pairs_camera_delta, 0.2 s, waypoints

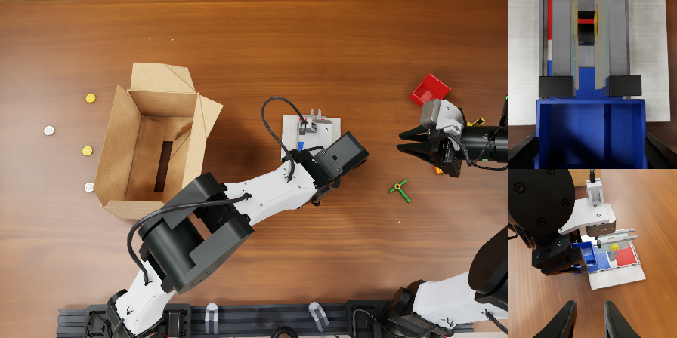R 269 -48 759, -79 -6 61, 29 -91 29, 20. L 127 -13 921, 11 -18 98, 99 6 -10, 60. Camera 908, 0 -30 -95

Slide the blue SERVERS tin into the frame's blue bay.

R: position x=+0 y=+0 z=+0 grip=-1 | L: position x=-2 y=+3 z=+3 rotation rx=-0.3 ry=-0.4 rz=+0.4 grip=-12
